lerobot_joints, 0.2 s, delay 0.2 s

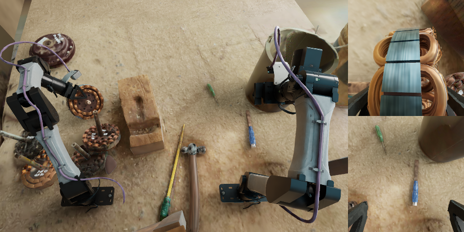R joints -14 74 90 -78 -7 -12, 276 -360 318, 49 0 -87, -1 -100 0, 90. L joints 23 140 126 -85 34 57, 441 402 107, 10 -56 -82, -53 -73 44, 69. Camera -119 -30 904, 48 -1 -88, -2 -100 -1
{"right_j1.pos": -14.0, "right_j2.pos": 73.7, "right_j3.pos": 90.0, "right_j4.pos": -77.5, "right_j5.pos": -6.6, "right_j6.pos": -11.7, "right_grip.pos": 100, "left_j1.pos": 23.4, "left_j2.pos": 139.8, "left_j3.pos": 126.0, "left_j4.pos": -85.2, "left_j5.pos": 33.8, "left_j6.pos": 56.6, "left_grip.pos": 77}

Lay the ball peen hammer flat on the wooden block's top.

{"right_j1.pos": -14.0, "right_j2.pos": 73.7, "right_j3.pos": 90.0, "right_j4.pos": -77.5, "right_j5.pos": -6.6, "right_j6.pos": -11.7, "right_grip.pos": 100, "left_j1.pos": 25.5, "left_j2.pos": 138.0, "left_j3.pos": 129.5, "left_j4.pos": -87.1, "left_j5.pos": 30.3, "left_j6.pos": 57.8, "left_grip.pos": 100}
